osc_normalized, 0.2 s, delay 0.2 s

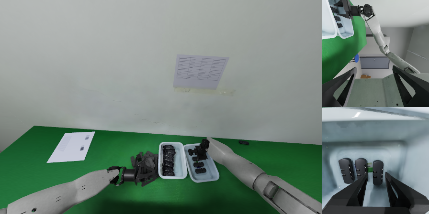R 571 -257 48, -1 14 -99, 100 9 0, 45. L 353 89 312, 0 -100 0, 1 0 100, 90. Base. Camera 155 60 949, 76 -1 -65, 0 -100 2

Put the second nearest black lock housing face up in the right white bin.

[-0.002, -0.002, 0.216, 0.001, -0.002, 0.002, -0.01, 0.000, 0.000, 0.000, 0.000, 0.000, 0.000, -1.00, 0.000, 0.000, 0.000]
